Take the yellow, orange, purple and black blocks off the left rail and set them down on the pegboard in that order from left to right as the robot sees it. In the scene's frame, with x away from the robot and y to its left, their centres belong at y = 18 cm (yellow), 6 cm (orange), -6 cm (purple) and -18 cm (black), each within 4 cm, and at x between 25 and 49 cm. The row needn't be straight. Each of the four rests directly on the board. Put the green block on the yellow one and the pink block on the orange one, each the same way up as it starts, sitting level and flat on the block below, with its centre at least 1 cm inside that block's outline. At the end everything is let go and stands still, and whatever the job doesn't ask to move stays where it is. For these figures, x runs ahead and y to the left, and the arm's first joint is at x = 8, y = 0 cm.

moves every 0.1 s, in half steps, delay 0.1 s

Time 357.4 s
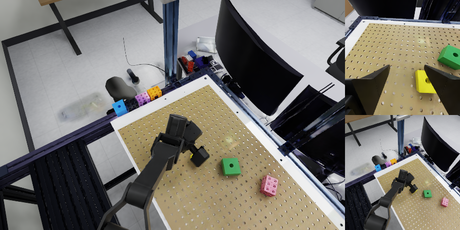C559 R520674330556568547562504421076

R428486622509490507500
R413488624511490509500
R402490620511490509500
R391494613509490509500
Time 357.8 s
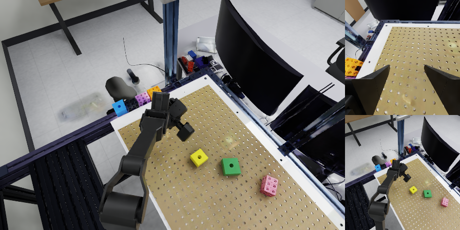C559 R505672355549568555566513426076

R386498600509490511500
R382502588507490511500
R384506574507492509500
R389506560507492509500
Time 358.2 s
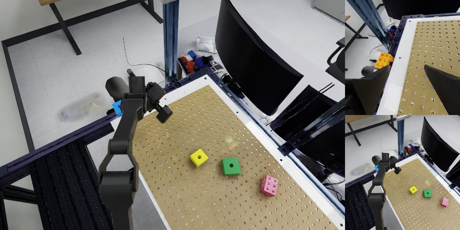C559 R482672374540568562570521432076

R401506546505494509500
R417508534503494506500
R439508522503496504500
R466506512
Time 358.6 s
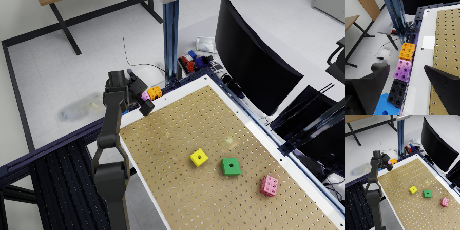C559 R463673383534567566571527435076

R487502504
hold
hold
hold
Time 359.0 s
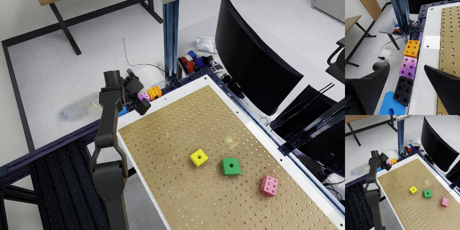C559 R460674384534567566572528436076

hold
R501512504
R503522508
R505528509
R503526510500500502500
R503526510
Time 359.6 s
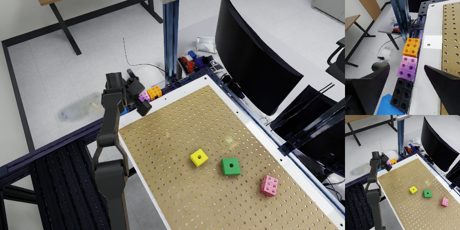C559 R461678385534567566571528435076

R501526510
R501524510
R501522510
R501516508
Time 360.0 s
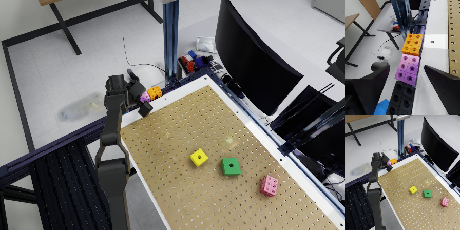C559 R461683387533567566571528435076

R499512506
R503506504500502500460
R506500503500502500460
R506498501500500500460
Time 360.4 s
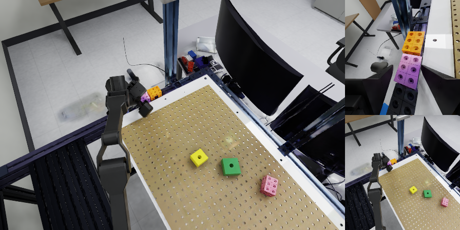C559 R461685388534567566571528435052

R508500499498500500460
R504502499498500500460
R502500500500500500460
R502490498500500500460
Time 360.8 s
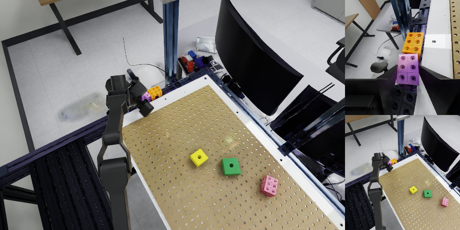C559 R462685388534568566571528435041

R500480498
R503474494
R505470493
R509472491
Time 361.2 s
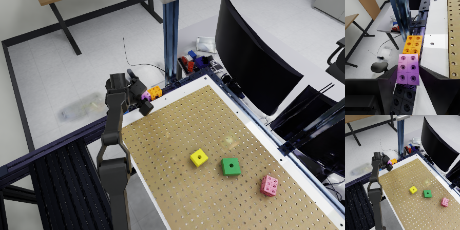C559 R462681388534568565571528435040

R509478489
R508478487
R506476487
R507476489
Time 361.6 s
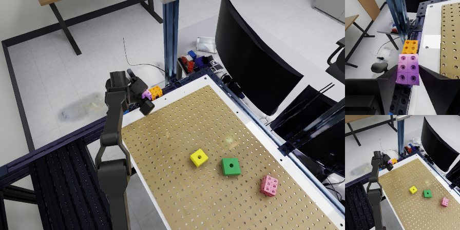C559 R464677386534568565570528435040

R507476489
R506478487
R508476487
R505486491
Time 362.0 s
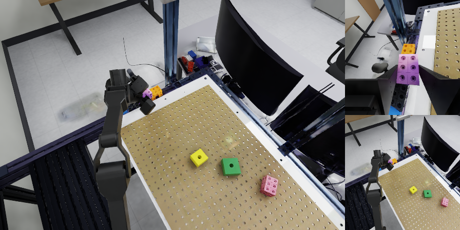C559 R465672383534568565570528435040

R502494496
hold
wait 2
R510498499
R537500495498500500490
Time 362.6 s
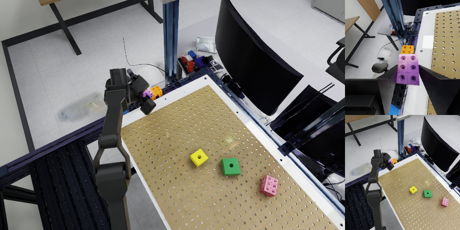C559 R466671383534568565570528435040

R579498484494504499490
R619496471494506499490
R647494455494508499490
R668496435492508499490
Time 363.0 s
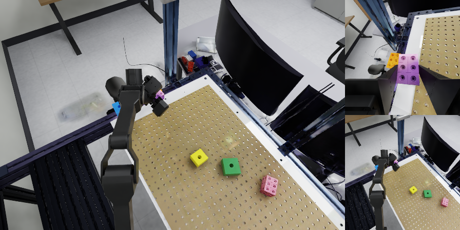C559 R483670378535570562569526432040

R683496413492508499490
R690496388492508499490
R685498363492508501490
R674500341494510501490
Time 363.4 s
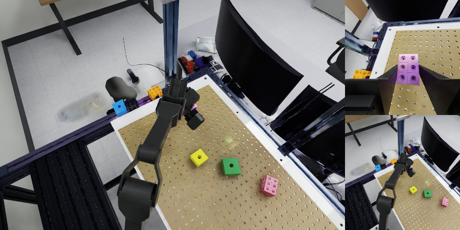C559 R520669359539573556564522427040

R656504323496510499490
R634506310496510499490
R608508302496510499490
R580508305498508498490
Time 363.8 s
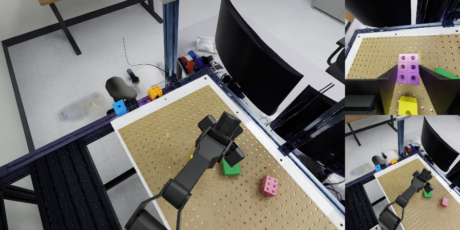C559 R550669323542575551558520421040

R554512313501508496490
R531514326502508496490
R512514344502508496490
R497514365501508494490
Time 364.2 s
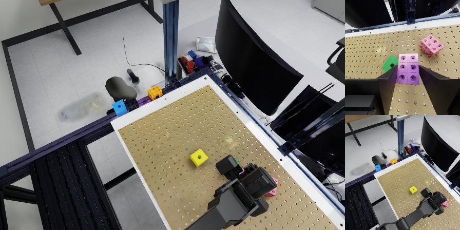C559 R560671287546574549554520418040

R488514388501506494490
R485512411502506496490
R488510438
R490506466
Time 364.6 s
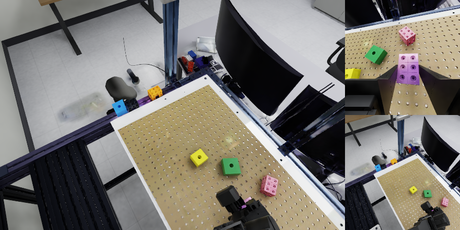C559 R558673266551572548551520416040

R496502487
hold
hold
hold
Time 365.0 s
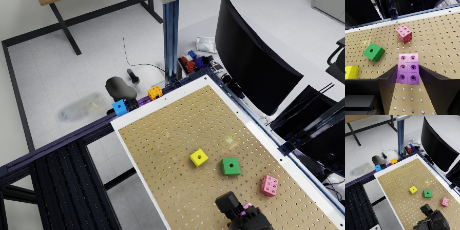C559 R557673263551571548551520416040

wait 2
R500510500
R500520500
R500526500500500502490
R500526500
R500526500
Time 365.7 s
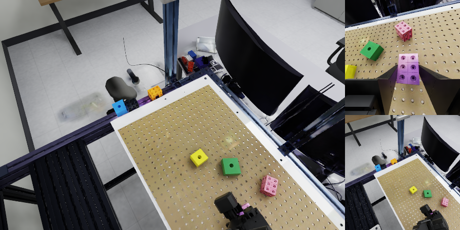C559 R557677263550572548550521416040

R502524500500500502490
R502518500
R500512500
R500508500
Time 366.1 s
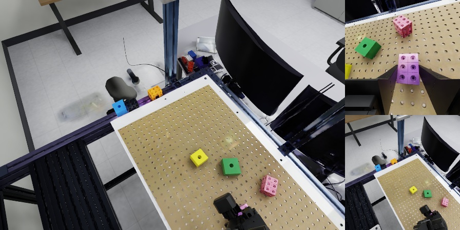C559 R557681263550573548550521416040

R500510500
R502506500
hold
R500500500500500500540
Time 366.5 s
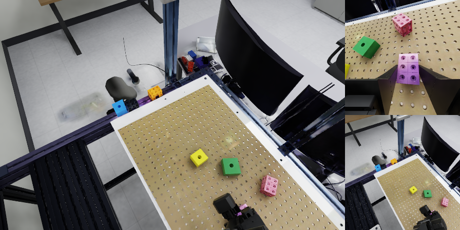C559 R557682263550573548550521416040

R500498500500500500540
R500494500500500500540
R500488500500500500524
R502478498
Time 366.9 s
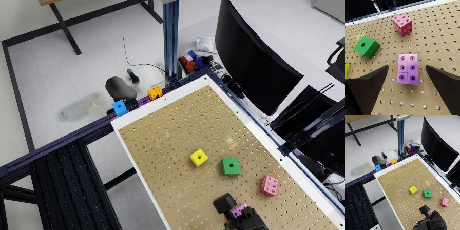C559 R557682263549573548550521416083

R502474496
R504470497
R502470498
R502472498
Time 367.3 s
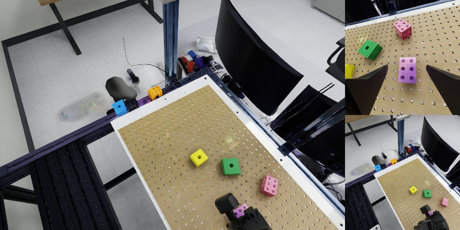C559 R557677263549573548550521416085

R502474496
R502482496
R500492498
hold
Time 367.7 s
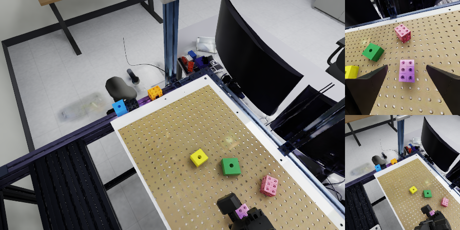C559 R558673262549573548550521416085

hold
R503498508500498498500
R508492533501492496500
R514486566499480494500
R517482603501470492500
R511482636501462492500
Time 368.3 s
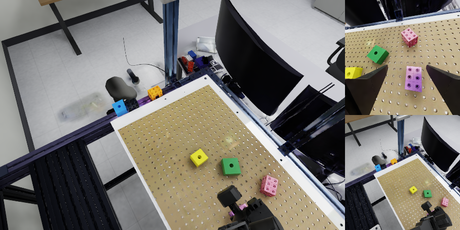C559 R560671271547571552558520421085

R498480667501456490500
R481480693504450488500
R456486714504446488500
R426492726506442489500
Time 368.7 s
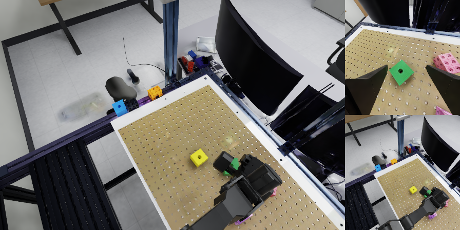C559 R559668305533568566581516444085

R394496730508440487500
R362502722508440487500
R336508709507442489500
R316514688509444489500
